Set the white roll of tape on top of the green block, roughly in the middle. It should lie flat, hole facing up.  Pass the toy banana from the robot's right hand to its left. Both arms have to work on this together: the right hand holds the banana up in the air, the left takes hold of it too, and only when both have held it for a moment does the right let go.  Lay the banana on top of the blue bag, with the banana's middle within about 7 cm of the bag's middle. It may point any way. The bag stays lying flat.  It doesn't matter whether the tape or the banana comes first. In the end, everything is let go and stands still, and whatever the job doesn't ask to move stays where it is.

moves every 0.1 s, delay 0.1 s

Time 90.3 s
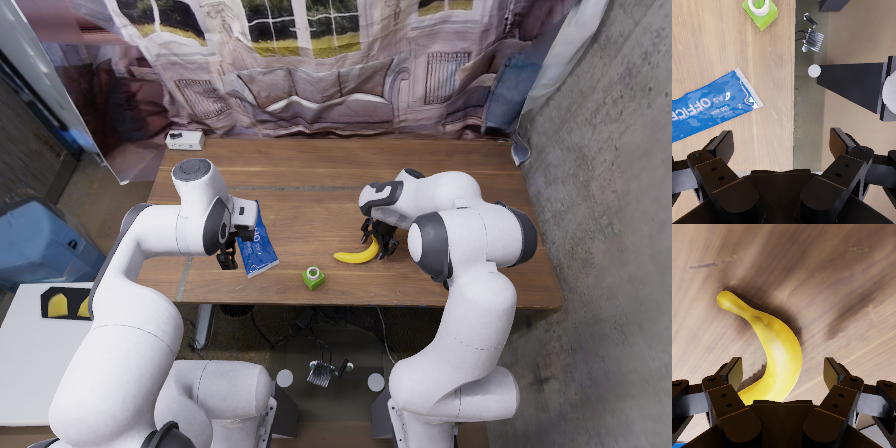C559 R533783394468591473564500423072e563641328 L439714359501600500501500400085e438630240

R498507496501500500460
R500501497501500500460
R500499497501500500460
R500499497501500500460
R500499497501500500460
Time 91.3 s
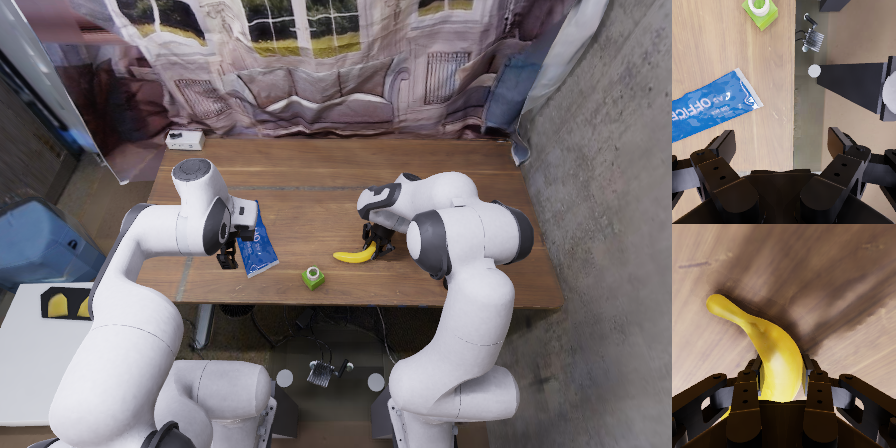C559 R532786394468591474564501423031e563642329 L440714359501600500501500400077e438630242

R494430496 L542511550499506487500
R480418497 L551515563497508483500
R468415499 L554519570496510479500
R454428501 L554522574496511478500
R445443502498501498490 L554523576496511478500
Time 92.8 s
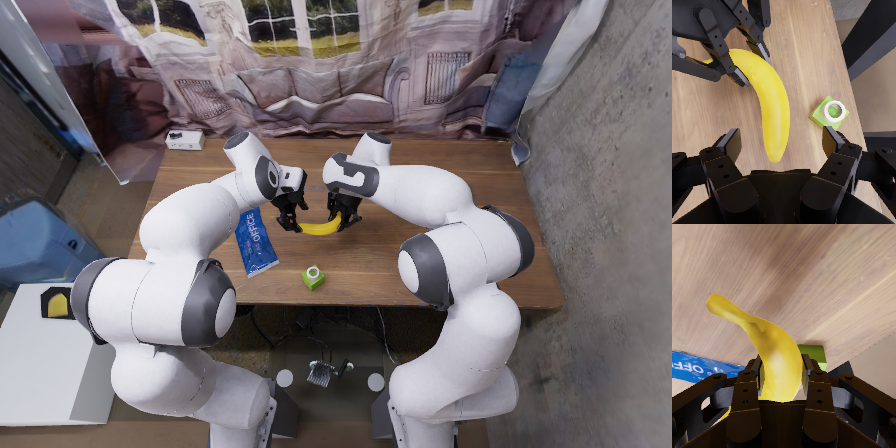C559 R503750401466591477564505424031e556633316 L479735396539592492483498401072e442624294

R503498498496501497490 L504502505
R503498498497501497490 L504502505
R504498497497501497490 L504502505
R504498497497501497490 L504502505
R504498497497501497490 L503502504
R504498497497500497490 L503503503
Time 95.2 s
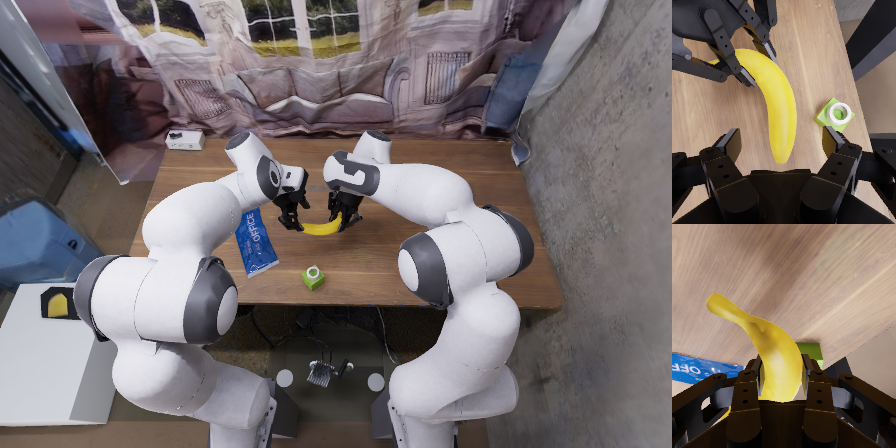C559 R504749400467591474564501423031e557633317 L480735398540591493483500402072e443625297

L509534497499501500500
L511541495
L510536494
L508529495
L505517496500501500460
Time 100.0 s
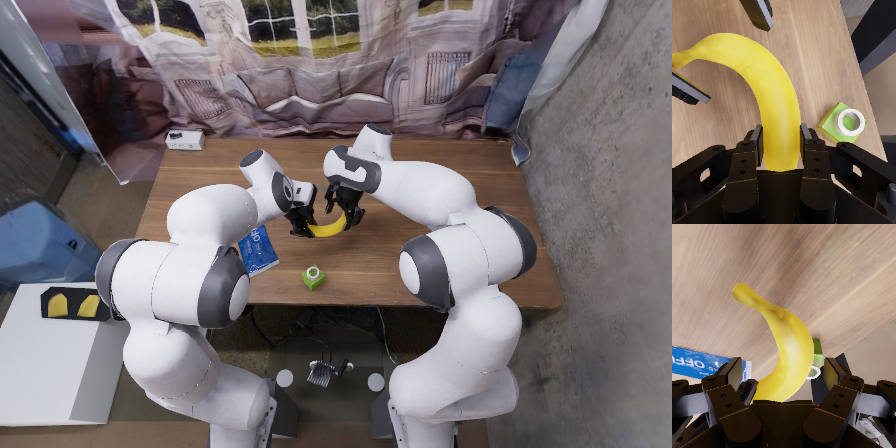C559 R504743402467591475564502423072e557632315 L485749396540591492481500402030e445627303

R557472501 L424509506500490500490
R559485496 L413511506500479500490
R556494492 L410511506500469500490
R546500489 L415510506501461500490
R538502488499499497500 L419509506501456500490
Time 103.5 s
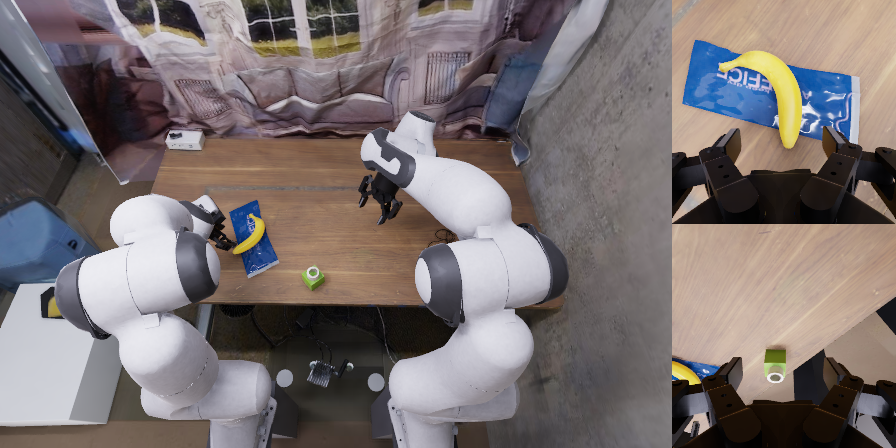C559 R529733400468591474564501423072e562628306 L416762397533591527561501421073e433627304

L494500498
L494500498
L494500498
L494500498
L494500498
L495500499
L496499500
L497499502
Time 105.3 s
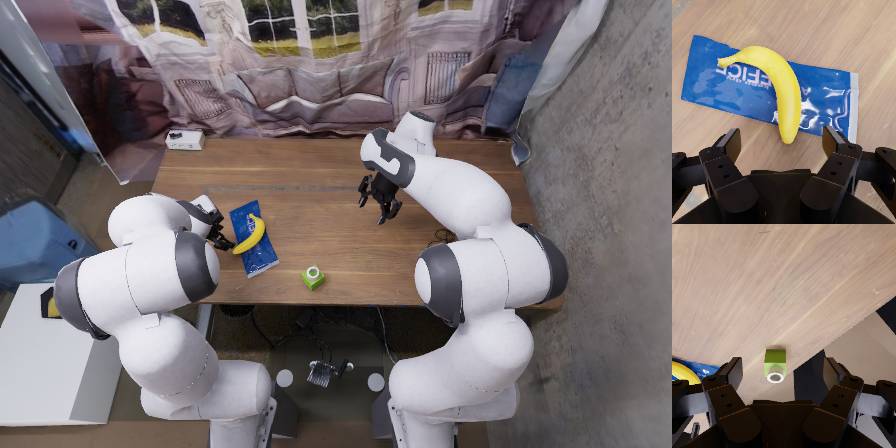C559 R529733400468591474564501423072e562628306 L415762397532591525561500421073e433627304

hold
hold
hold
hold
hold
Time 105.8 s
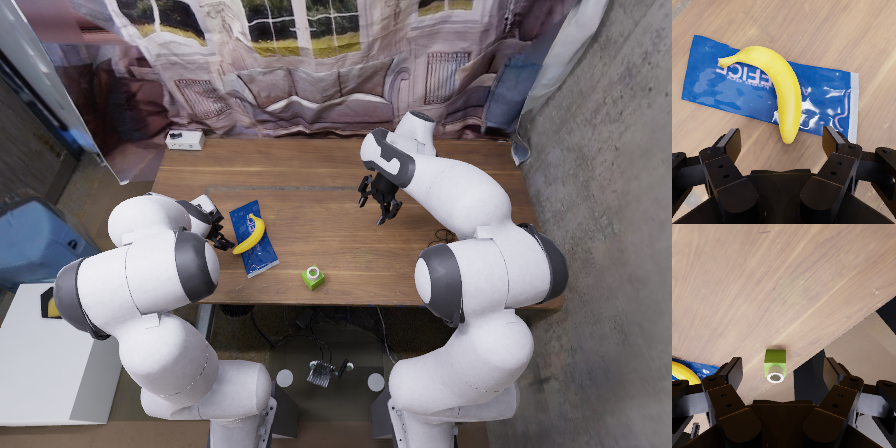C559 R529733400468591474564501423072e562628306 L414762397533591525561500421073e433627304

hold
hold
hold
hold
hold
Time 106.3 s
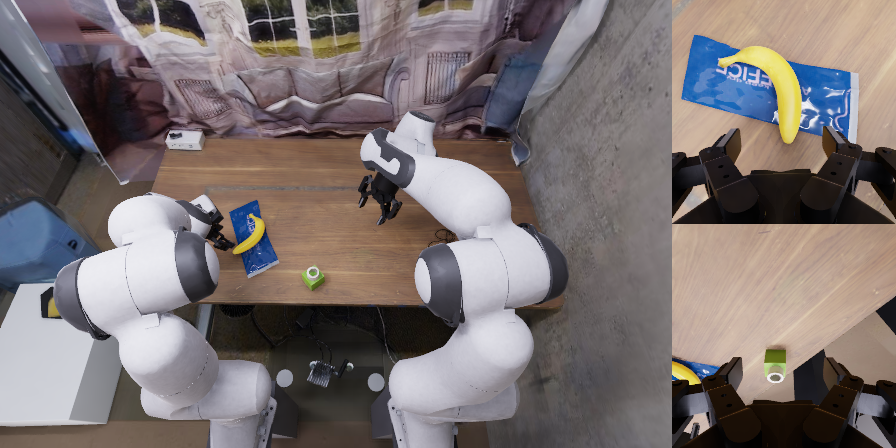C559 R529733400468591474564501423072e562628306 L414762397532591525561500421073e433627304

hold
hold
hold
hold
hold
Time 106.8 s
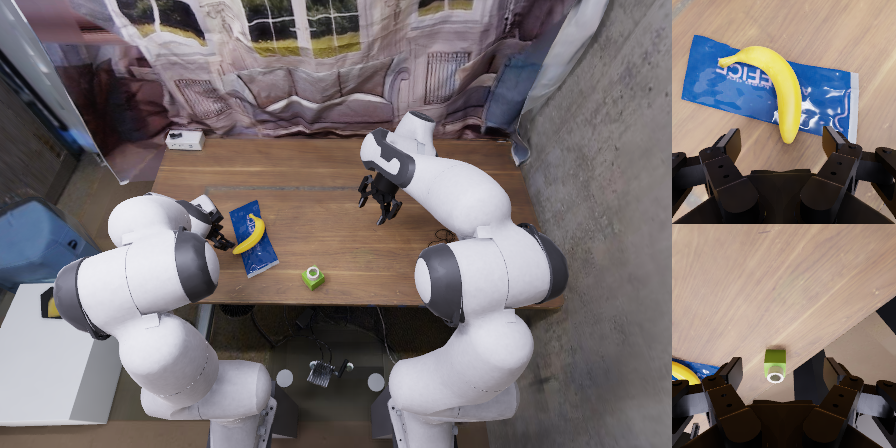C559 R529733400468591474564501423072e562628306 L414762397532591525561500421073e433627304

done
